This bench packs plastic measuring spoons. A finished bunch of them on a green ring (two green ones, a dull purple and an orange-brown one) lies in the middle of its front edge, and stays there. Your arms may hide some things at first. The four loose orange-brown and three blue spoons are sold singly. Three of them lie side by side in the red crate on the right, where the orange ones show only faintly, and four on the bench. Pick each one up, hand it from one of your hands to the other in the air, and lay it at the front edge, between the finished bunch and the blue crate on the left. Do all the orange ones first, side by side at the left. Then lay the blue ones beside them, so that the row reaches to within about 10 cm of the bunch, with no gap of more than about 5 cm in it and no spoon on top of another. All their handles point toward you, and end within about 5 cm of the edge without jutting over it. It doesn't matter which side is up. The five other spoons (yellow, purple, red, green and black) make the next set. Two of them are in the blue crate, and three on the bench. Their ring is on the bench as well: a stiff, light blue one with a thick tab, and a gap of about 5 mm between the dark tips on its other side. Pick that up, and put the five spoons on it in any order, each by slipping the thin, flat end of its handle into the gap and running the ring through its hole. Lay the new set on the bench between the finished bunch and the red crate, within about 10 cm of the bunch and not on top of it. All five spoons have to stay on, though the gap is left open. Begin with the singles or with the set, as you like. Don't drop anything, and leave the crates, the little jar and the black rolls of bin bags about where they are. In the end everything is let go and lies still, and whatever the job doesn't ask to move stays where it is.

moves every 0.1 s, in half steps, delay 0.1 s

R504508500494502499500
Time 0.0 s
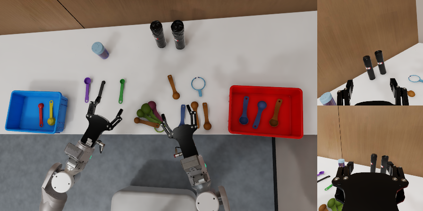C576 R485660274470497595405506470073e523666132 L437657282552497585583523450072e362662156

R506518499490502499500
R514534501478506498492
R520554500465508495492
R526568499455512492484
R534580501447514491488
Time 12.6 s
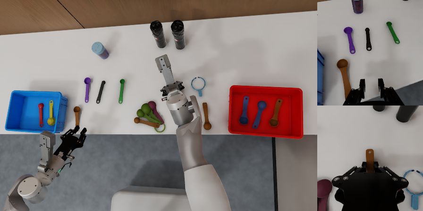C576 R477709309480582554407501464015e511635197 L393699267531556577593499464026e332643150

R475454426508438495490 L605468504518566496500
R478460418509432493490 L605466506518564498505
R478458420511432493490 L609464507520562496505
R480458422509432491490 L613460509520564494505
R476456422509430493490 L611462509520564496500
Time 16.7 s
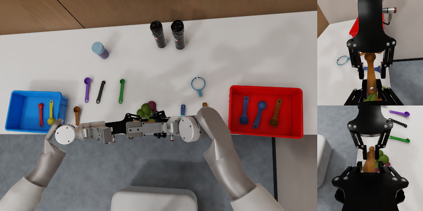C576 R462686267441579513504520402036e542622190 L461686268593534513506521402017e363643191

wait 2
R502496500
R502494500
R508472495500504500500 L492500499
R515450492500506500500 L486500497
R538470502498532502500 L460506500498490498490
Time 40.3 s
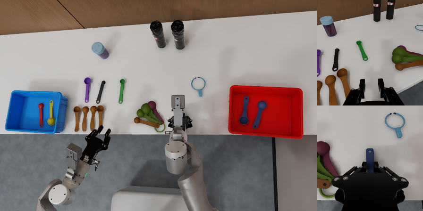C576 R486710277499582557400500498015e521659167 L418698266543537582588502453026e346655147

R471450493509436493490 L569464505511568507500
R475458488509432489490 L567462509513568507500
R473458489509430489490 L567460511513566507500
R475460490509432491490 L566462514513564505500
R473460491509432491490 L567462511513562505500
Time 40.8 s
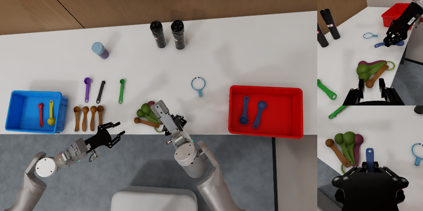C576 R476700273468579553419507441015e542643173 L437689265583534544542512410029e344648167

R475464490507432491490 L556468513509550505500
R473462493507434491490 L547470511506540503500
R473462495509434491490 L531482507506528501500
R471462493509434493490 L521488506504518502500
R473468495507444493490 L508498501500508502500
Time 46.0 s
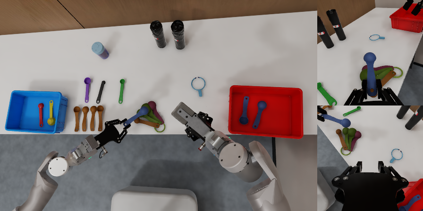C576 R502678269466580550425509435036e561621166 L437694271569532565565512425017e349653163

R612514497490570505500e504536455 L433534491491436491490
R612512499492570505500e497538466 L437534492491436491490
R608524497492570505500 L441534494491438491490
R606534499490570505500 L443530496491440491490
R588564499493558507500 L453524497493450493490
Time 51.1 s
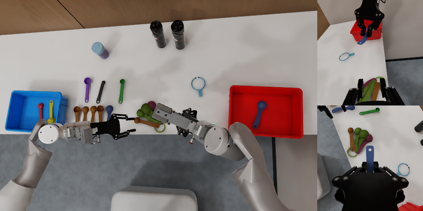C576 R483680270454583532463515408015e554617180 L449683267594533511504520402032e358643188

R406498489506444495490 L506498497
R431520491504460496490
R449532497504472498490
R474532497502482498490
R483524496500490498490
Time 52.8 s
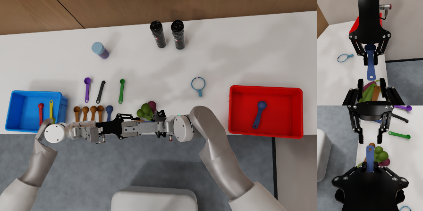C576 R463685267447584514505519402015e542618192 L454685267594533510504519402032e361643189

L536508502498502500495
L520504504500500500469
L510502501500500500471
L502500500500500500483
L502500500500500500483
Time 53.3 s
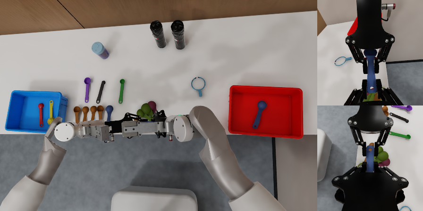C576 R463686267447584514505519402015e542618192 L460686268594533509504518402017e366644191

L502500500500500500483
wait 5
R500500500500500500522
R500500500500500500522
R500500500500500500518
hold
hold
hold
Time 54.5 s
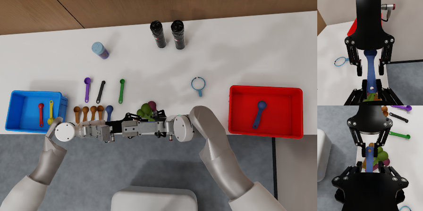C576 R463685267447584514505519402036e542617191 L461686268594533509504518402017e366644191

hold
R500498498
R500496498
R504478496 L494500501
R507458493500504500500 L490502501
R536460498500522502500 L472506501498490498490
R566474499498538504500 L456510500496482498490
R597504500496554504500 L444524500492460499490
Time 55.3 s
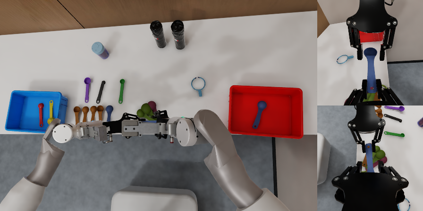C576 R468679267448583519494519402036e547616188 L457687268594532513508517402017e363645188

R609522501497564506500 L446530501490442499490
R616532498495566507500 L446538487488438499490
R616532498493566507500 L448534487488436497490
R616530498495566507500 L448534487487436495490
R616530498495566507500 L450536487487436495490
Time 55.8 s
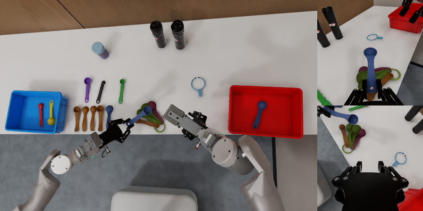C576 R496682269462581545438514423036e559620170 L442694271573535559559510420017e351653167

R616534496493566507500e511536445 L451536489488434497490
R616534498492566505500e503538453 L455534490487436495490
R614534497493566507500 L459532490487436493490
R614532499495566507500 L457532492487436495490
R615534501495566507500 L467526493489448495490
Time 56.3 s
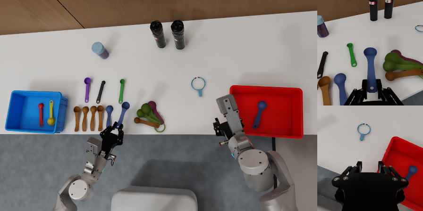C576 R526689271490582557404506473036e561628159 L427702271527541587595503469017e359662150

R611536501495566507500 L474522497491458495490
R599538500495558507500 L480518498494470497490
R584540500497550506500 L490512497496482498490
R564542500496540504494 L494506499498492500490
R546544499496530504494
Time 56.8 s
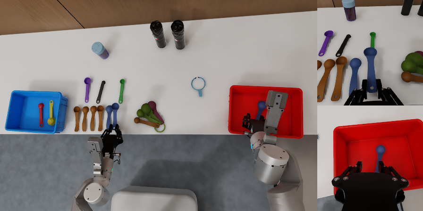C576 R552697272515584552403501526035e557636158 L421706270503545589600500497017e372667146

R526534499498518502494
R518524498498510500500
R508512499
R504504500
hold
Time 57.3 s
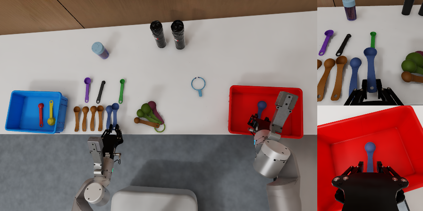C576 R558703271520585549407500538029e554639160 L421706270502545589600500498017e373667146

hold
R503510508 L500512500
R506518516 L500524498
R504532516 L502532498
R506540518 L504534498
R503538510 L504522500500500498514
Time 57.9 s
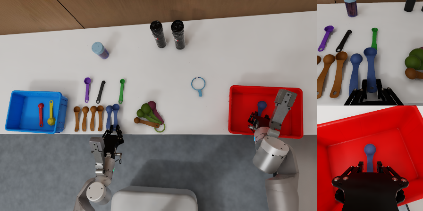C576 R559708274520585549407500538029e553640162 L420711270501545589600500498017e373667146

R500530504 L506508501500500498509
R498518500500500500477 L506500501500502498506
R498510498500500500477 L504498502
R500506500500498500482 L502492500
R498506498500498500486 L502484496
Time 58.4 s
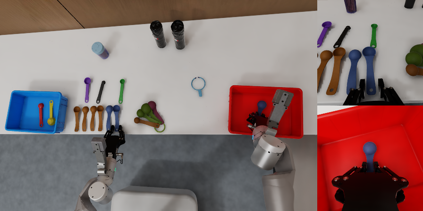C576 R560713275520584549407500538015e551641164 L421713270502546589600499498026e373667146

R500504496500500500486 L505460485499500494500
R500504496498500500486 L506442477499502488500
R500496496 L522440482496506464500
R498488496 L537450486490510443500
R496456498502500502490 L540456494489512435500
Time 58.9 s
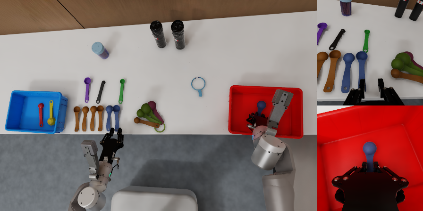C576 R559712275520585549407500538015e551640163 L426703266515548587598479495026e371667141

R494430503502500504490 L538460498489510433500
R486400505505498508490 L536464498487510435504
R473380507507498511490 L540462498487512433500
R443386510510496523490 L538464498487510433500
R413406511514494537490 L536466498487510435500
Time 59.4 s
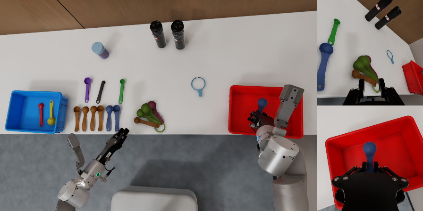C576 R553692275511586550407491537015e555638161 L438692264552536577565424491029e372667139

R394448507515494545490 L540468498487510435500
R382480504515494551490 L538466500487510435500
R369498501513494553490 L534468501490508443500e508502521
R371502499513494553490 L528474503491506453500e502500524
R369504499514492555490 L522486500495506470500
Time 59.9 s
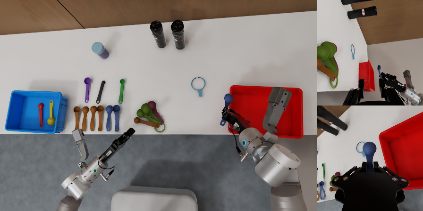C576 R523682277472574561420447527015e553642157 L448684263572507569512401498029e376668141

R371504499514492555490e454556482 L514490501498504482500
R371504501514494555490e444558485 L508492501499504490500
R371506499514494555490 L504494502
R373506499512494555490 L502494502e483498508
R371506499512492555490 L500494502e479496508
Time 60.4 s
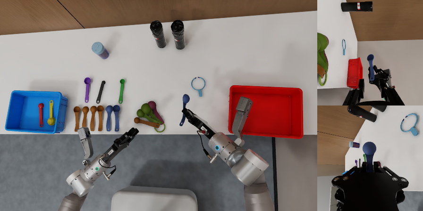C576 R485681277434537566460409511015e540655154 L450682263574500567499400501029e377668143

R383506500511494549490
R398506500508494543490 L502496502
R420504502507496533490 L500496502
R438502502505498526490
R458498504504498518490
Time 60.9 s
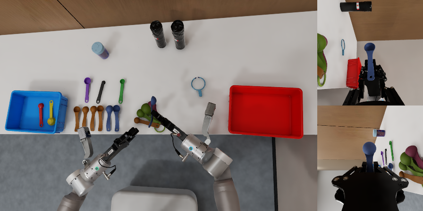C576 R463682277424507564493400502015e527662156 L450682263574500567499400500029e375668144

R468500503503498512490
R486496503503500506490 Le484498504
R496498502 Le486498503
R500496504
R500496504
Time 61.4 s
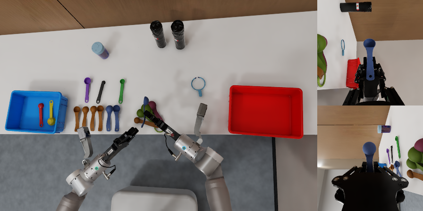C576 R457682277423500564500400500015e523663158 L450682263574500567500400500029e373667145

R500496504
R502498502
R500498502
hold
L511500509500498502500
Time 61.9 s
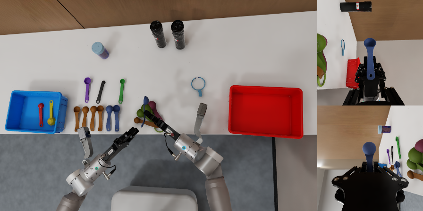C576 R457682277423500564500400500015e523663158 L450682263574500567499400500029e374667145

L522502518502498502500
L533500525
L537500532502500500500
L531496527502500500470
L522496516502500500470e499496526
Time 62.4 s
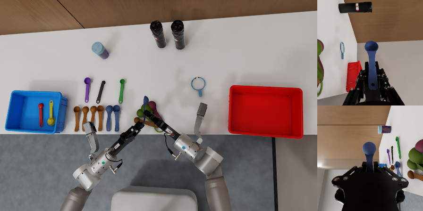C576 R457682277423500564500400500015e523663158 L456682269573499568500400499023e377667150

L509500507500500502483e491496515
R495502494 L504502502500502502483
R493502495 L502502502500500500483
R493500495
R493500493
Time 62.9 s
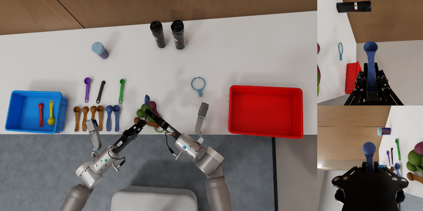C576 R458682278424500565500400500015e523663158 L458682270574499568500400498017e377667153

R493500495
R493500495
R493500495
R493500495
R493500495
R493500495
R493500495
R493500495
R493500495
R493500495
R493500495
R493500495
R493500495500498500522
R493500495500498500522
R496500496500498500518
R506502503
R506502503
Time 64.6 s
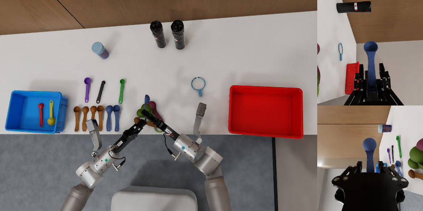C576 R457681277422500563500400500036e523663158 L458682270573499568500400498017e377667153

R504500504
R504500504
R508500501
R510500499
R534500495500500498500 L500500496
R555502490499500494500 L499500492
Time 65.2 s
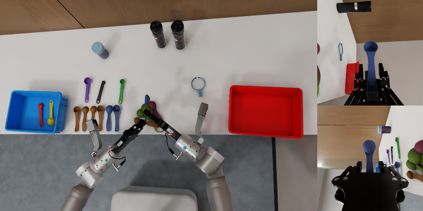C576 R459682277423500563499400500036e524662158 L458682270573499568500400498017e377667153

R573518505503500468500 L490506479501500512490e472498483
R574532519505496445500 L481516468500498524490e459498472
R572526533507494433500 L469528475502498544490
R566526538507494429500 L465536489504498560490
R564524538507494429495 L460530500506496564490
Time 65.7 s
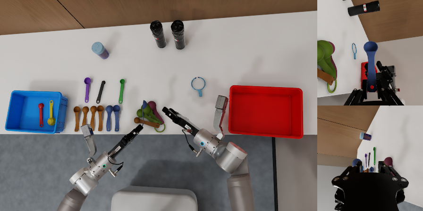C576 R477689281428531562459409497036e535656161 L453687266570517569526403498017e370666149

R564526538507494427495 L462528502506496564490
R562526540507494427494 L464528502507496566490
R562524540507494429500 L462526504507498566490
R560524538507494431500 L464526504504498564490
R560528536505494431500 L464528506505496566490
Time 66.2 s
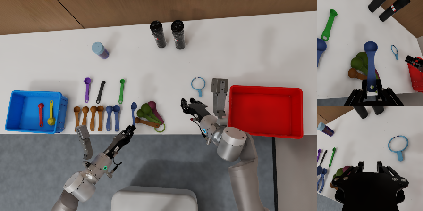C576 R495698290460567562411456490030e539647171 L442697267544551574578437497017e365664153

R549524529504494441500 L468528503504498564490
R535518525503496453500e481492528 L472526503504498562490
R524514518503498470500e482500518 L474524503503498554490
R509508509500498484500 L484520502502500542490
R504504504499498492500 L488516501503500528490
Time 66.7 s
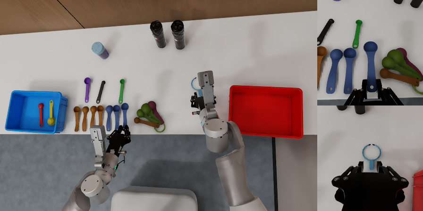C576 R507704297490576564401499486030e537644178 L431705268506564577600492499017e368663161

L494510501502500518490
L498506500499500510490
hold
hold
hold
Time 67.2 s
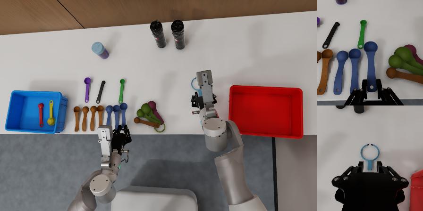C576 R507704297491576564401500485030e536644179 L430706269500563577600500499017e370663163

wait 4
R499510508 L500512498
R498520516 L500524498502500498490
R498534518500502500495 L500532498
R498542516500502500495 L498538496
R499538508 L498528498500500502514
R500528504 L500516496500502500509
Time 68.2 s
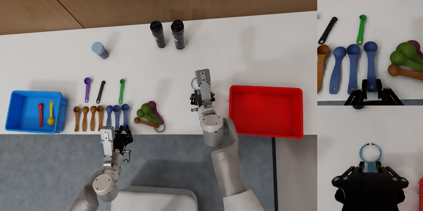C576 R506711301491577564401500486025e532644182 L430712269501563578600500499018e370663163

R502516502500500500475 L502506498500502498507
R500508500500500500475
R502504500500500500488 L500498498
R500502500500500500490 L500492496
R500502498500500500490 L495470488
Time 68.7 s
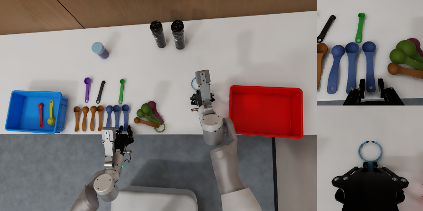C576 R506714301491576564401500486011e531644182 L431713268502563578600499498026e369663163

R500502498500500500490 L488450483
R498488496 L449444497496498500500
R495476494502498500490 L412446509490496499500
R479450486509488505490 L382452526490492501500
R463436476511480509490 L374460531488494501500
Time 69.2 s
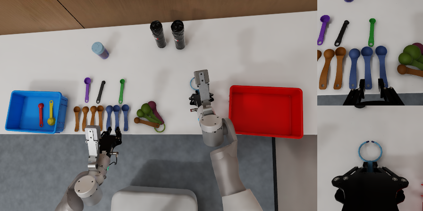C576 R504710300489575565401500483011e533644181 L419702267501568574600499499026e362661161

R442424460515468513490 L369462535488494501500
R427416449520460516490 L367458539490494501500
R420418442522456516490 L369460537488494499500
R417420438524454516490 L367460535488492501500e457466516
R415420438524454518490 L367460537490492501500e456460520
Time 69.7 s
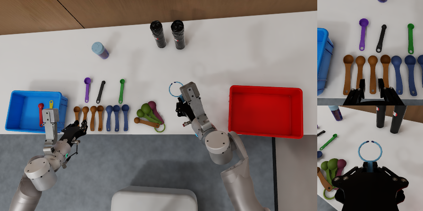C576 R486689289457560567413492451011e546641171 L388694274499577564600499503026e349653164

R415420438522454518490 L371462535488494499500
R416420440522454516490 L365470536488492501500
R416418442524454518490e504498498 L365478538488492501500
R422420447522458516490e494504505 L383516532488494501500e455434529
R429428453520464516490 L398544528492494501500e462440524
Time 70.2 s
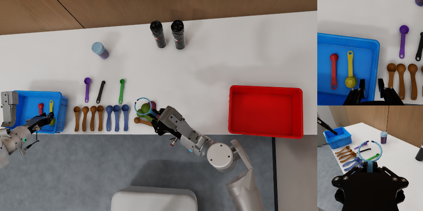C576 R463668273422538551443494418011e551638168 L357690282497584553600499508026e340642170

R440440462516470515490 L427562513492496503500
R453452473513476509490 L456560506
R470468483509484505490 L484546504
R481478490505490506490 L492530501
R492490497 L498512502
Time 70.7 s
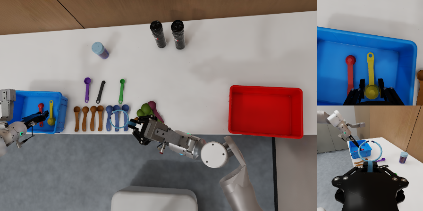C576 R451656265410525535464500407011e549638171 L344703285495587550599500510026e336636174

R498496500 Le494490505
Le494490505
L492496501
L494498501
L496498500
